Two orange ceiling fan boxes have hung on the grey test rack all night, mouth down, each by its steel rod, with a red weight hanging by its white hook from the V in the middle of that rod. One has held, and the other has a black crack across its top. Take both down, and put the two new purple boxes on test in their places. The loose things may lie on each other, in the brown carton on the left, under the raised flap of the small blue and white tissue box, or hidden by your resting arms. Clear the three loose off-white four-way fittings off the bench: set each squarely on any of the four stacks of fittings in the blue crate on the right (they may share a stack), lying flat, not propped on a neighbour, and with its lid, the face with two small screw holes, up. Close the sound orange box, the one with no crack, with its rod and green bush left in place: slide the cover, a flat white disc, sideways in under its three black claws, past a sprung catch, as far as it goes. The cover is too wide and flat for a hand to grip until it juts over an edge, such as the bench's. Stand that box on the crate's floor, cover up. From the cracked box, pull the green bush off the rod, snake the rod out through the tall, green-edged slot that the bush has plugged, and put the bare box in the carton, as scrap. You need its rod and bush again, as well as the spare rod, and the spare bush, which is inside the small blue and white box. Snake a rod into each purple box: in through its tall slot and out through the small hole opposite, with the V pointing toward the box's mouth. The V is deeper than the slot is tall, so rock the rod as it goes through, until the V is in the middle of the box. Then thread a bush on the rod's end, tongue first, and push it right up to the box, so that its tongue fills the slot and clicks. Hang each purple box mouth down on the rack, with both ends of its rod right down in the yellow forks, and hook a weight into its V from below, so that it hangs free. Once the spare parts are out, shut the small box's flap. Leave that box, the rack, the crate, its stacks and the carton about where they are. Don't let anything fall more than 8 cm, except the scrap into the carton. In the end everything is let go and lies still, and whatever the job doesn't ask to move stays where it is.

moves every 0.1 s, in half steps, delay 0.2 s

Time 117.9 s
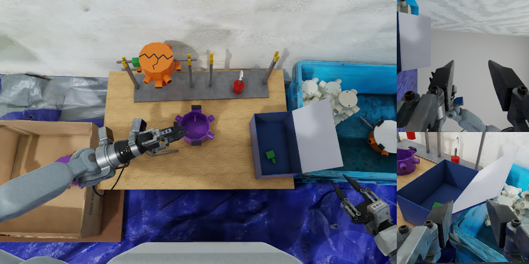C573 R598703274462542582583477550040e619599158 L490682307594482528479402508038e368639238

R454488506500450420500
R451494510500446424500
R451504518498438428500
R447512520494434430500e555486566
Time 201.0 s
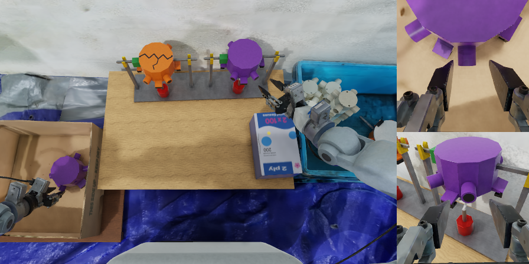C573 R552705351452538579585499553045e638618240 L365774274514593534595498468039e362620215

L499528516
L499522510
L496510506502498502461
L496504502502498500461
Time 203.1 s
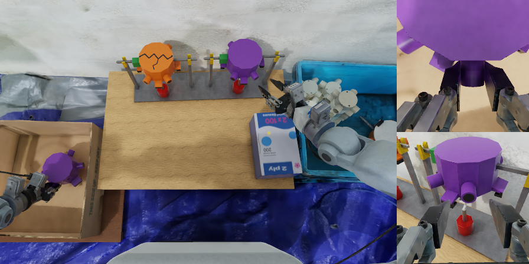C573 R552705351452538579585499553045e638618240 L365768278513592536595499469023e362614218

L507422493
L507422493
L510420497
L508418497
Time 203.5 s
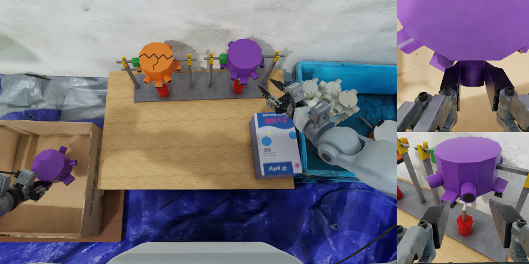C573 R552705351452538579585499553045e638618240 L365751278513593536595499469023e365595226

L508418497
L506420498
L506420500
L504424500
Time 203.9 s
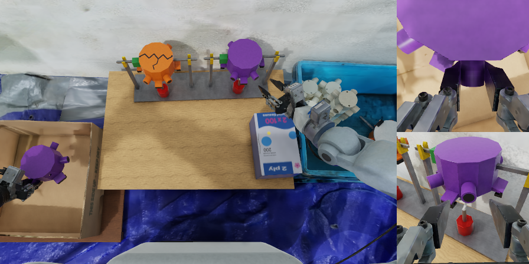C573 R552705351452538579585499553045e638618240 L365735278513593535595499468023e371579231

L504430500
L504450500
L504468500
L504486500
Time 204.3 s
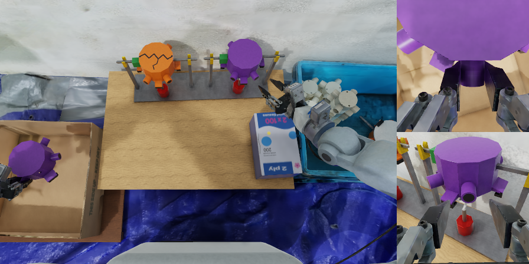C573 R552705351452538579585499553045e638618240 L365721278513593535595499468023e378567231

L504494502
L504498502
hold
hold
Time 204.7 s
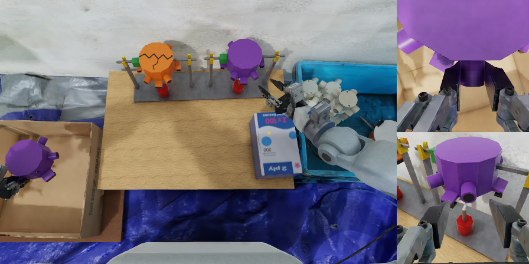C573 R552705351452538579585499553045e638618240 L365718278513593535595499468023e380564231

hold
R494500496508496497489 L512496503500500496490
R489498491515492493489 L522496504499502492490
R476504478533480481492 L547494510499506486490
R466500471550472474500 L567490515498508478490
R459508461560466467500 L584488519500508474490
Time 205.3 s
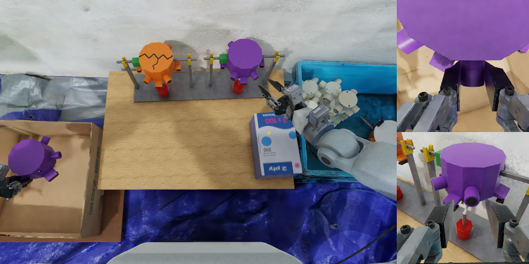C573 R550703351449532580582489557035e638619241 L369717278517592535594495467023e380564230

R456508457567462465500 L586488519500508472490
R456508457569462462500e486548521 L592488519500508470490
R459510459567462463500e487548515 L590488519500510470490
R461504465569464464500 L588486521500510472490
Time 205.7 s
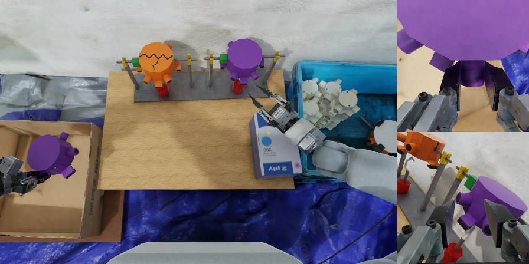C573 R540701343433509574557443559034e635624247 L386714281537587532589476462023e378566229

R457500467571462464500 L586486523498508472490
R457500467571462462500 L590486521498508472490
R457498469573462464500 L590486521500510472490
R460494471568464467500 L592488519500510470490
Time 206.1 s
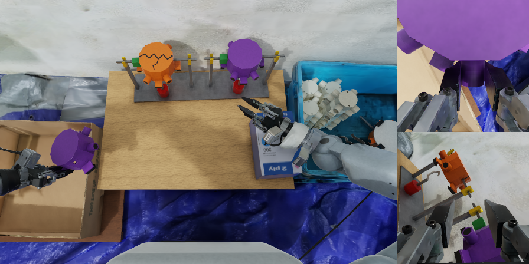C573 R530700334414497552522407530034e632631251 L404711284556578528580458457023e374572227

R462492477564468469500e491502515 L590488519500510470490
R464488479560470471500e495500508 L588488517498510470490
R464490481554472476500 L590486519498510470490
R469490482548474478500 L590486521500508472490
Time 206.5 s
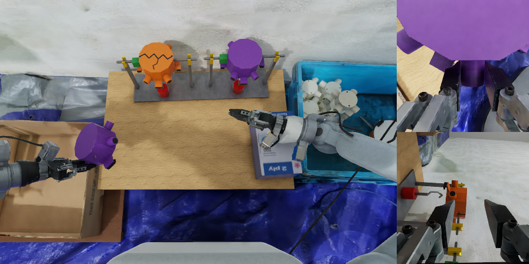C573 R522700326403501526495401484034e630632256 L423708287573564522566442452023e369582225

R471488484544476478500 L590484521500508472490
R477490490531484485500 L590484519500510470490
R481490491517490493500 L590484521500510470490
R491498493508496497500 L588482523500508470490
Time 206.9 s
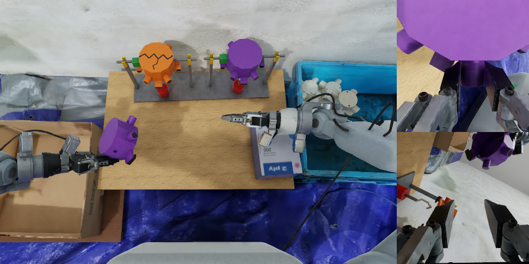C573 R516699322401511510485414451034e629629258 L441705290586548516549429449023e364601221

R496496498 L588478527501506468490
L589476529501506468490
L588478527500508470490
L588480525500508470490e540610529
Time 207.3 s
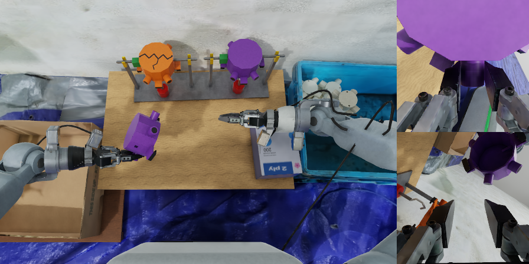C573 R514698322401513508485417446034e629628259 L459702293595529509529420448023e364633214

L590482523500508470490e543596539
L590486519500510470490
L590484517498510470490
L584486517498508472490
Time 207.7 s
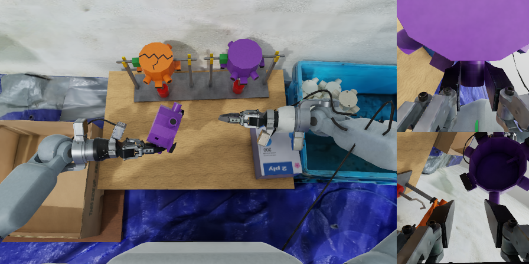C573 R514698322401513508485417446034e629628259 L477699297600508503508416447023e372656218

L578488516498508474490e548556550
L553492514499506482490e530528546
L533496509499504490490
L514498505
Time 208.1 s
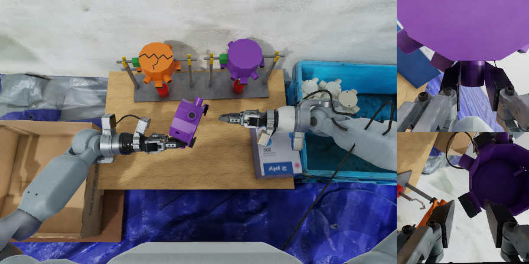C573 R514698321401513508485417446034e629628259 L493696300599490497489415448023e382671226

L506498500
hold
hold
R492502501
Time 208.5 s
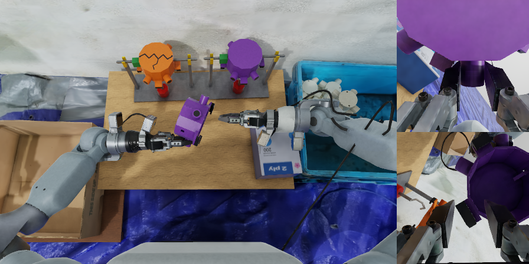C573 R514698321401513508485417446034e629629259 L496696301599487496486415448023e384672230

R484502501
R466504503
R452506504
R446504504
R452504504500502502500
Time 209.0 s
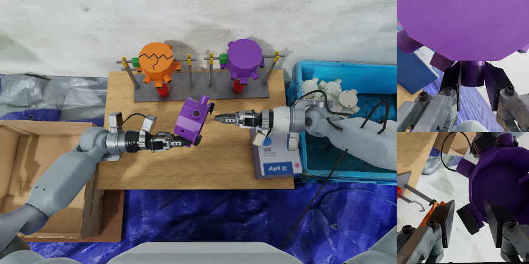C573 R510699322401513508485417446034e627630261 L496696301599487496486416448023e384672230

R458504505
R462504503
R472500504
R480500506
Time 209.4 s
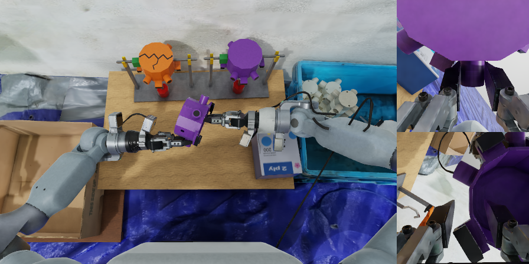C573 R501700322401512509485417447034e624632265 L496696301599486496486416448023e384673230

R490500505500500500466
R498500504500500500466
R502500506500500500477
R502500506
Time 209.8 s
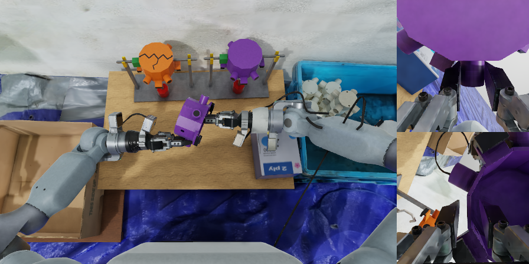C573 R497700322401512508486417446014e622633267 L496695300599486496486416448023e384673230

R502500506
R504498504e505506492
R502498504e505506492
R502498504
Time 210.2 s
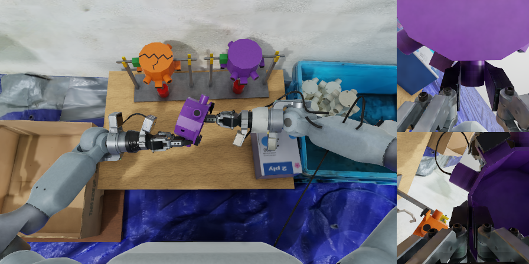C573 R496700322401512508486417446004e622633267 L496695301599486496486416448023e385673230

R502500504
R502500504
R502500504
R502500504
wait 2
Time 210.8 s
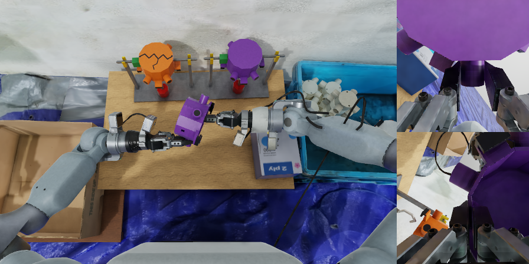C573 R496700322401512508486417447004e622634267 L496695301599486496486416448023e385673230

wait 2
L500502500500500500516
L500502500500500500516
L500500500500500500514
R493496493 L500500500500500500505
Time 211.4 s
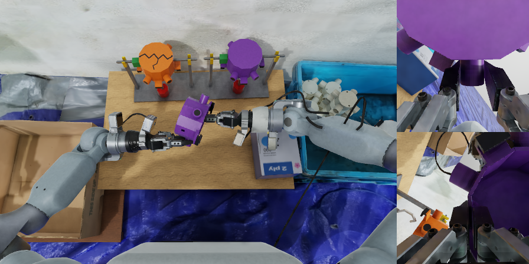C573 R497700323401512508485417447004e622634266 L496695301599486496486416448028e385673230

R491496491
R493498493
R496498496
L490502501
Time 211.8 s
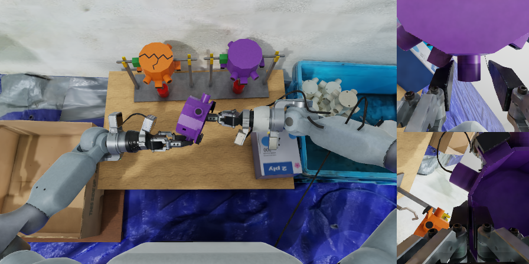C573 R497700323401512508485417447004e623634266 L496695301599486496486416448038e384673230

L480504502
L456508503
L436510505e474466506
L411518511505488514500e449436484
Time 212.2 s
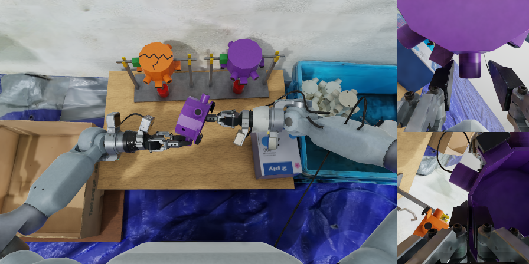C573 R497700323401512508486417447004e623634266 L494695301599486495485416448038e384672229

L399522514508478527500
L383522519516460547500
L378520526523446558500
L388514529520450555500
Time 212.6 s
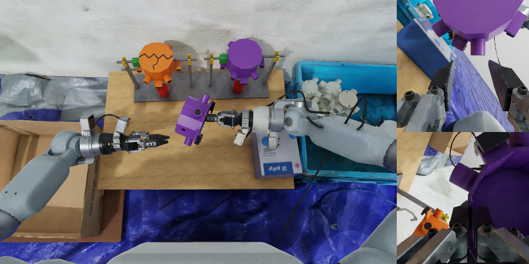C573 R497700323401512508486417447004e623634266 L477699303600495503498417445038e375661226

L408514531516458545500
R496506496494504494497 L405514548513456541500
R492512495487508487497 L398514556513454541500
R481524485472514476497 L400508554515456537500
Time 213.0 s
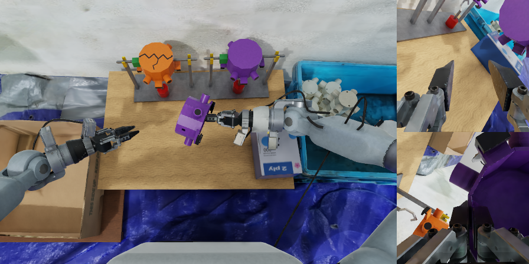C573 R497701323401513509484416447004e623634266 L450704315582532547556439444038e362623216

R472532482461520465497 L402502552513456533500
R463534469455522459497 L400496552513454531500
R461534467450524456497 L402490554514454529500
R457536465450524456497 L406486554518450529500
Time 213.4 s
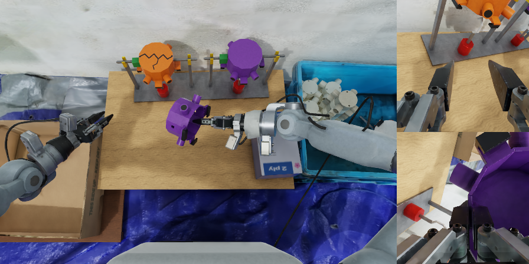C573 R494709322408537516460413471004e624630266 L427705328550544575586464463038e362606219

R453532468450524456497e449496560 L406482558520444528500
R456534473450524456497e428502574 L426482550518448525500
R456534477452524456497 L434478549520450522500
R461538483454524453497 L457482536515464515500
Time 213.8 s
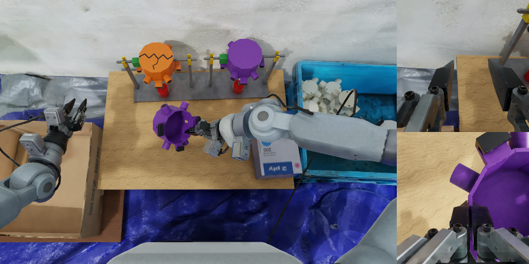C573 R487719315430571511431429515004e616627275 L405704341507540591599489497038e362611218

R465540489452526454497 L474490524509478507500
R465540493454528455497 L483494513504490504500
R468540499456528457497 L494498504e503520492
R474544500465522467497e390540531 Le501512492
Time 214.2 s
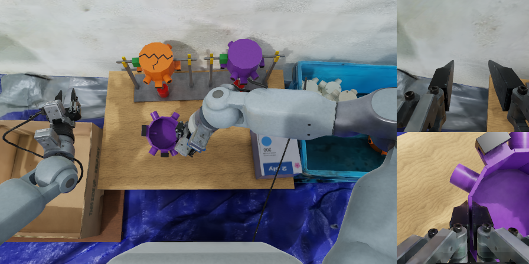C573 R481727308455589493419462545004e596627291 L397701347484531594598499518038e363629215

R480550504474518474497e413550515
R492544503485512487497
R494530504496504496497
R502516506
